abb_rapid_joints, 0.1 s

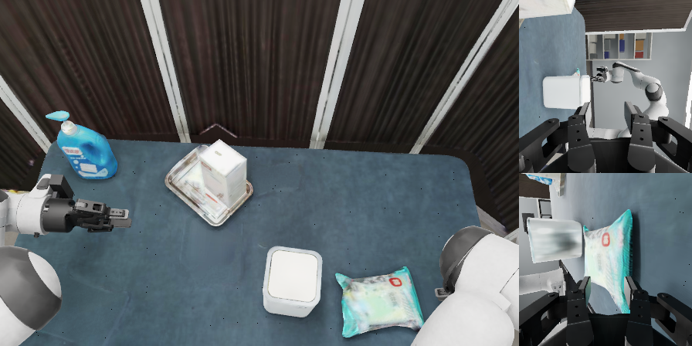R joints -23 43 -35 -110 43 79 -131, 320 -492 82, -6 88 -47, 2 -47 -88, 40. L joints 26 8 17 -131 -55 71 14, 385 309 306, 6 -99 -14, 1 -14 99, 40. Camera 57 -13 1129, 49 2 -87, 6 -100 1
T_ROB_R: MoveAbsJ [-22.6,42.9,-34.6,-109.9,43.1,79.3,-130.7], vmax, fine, tool0;
T_ROB_R: g_MoveTo 39.7;
T_ROB_L: MoveAbsJ [25.8,8.5,17.1,-131.0,-55.1,70.5,13.9], vmax, fine, tool0;
T_ROB_L: g_MoveTo 40.0;

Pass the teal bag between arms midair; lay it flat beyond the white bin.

Stop;
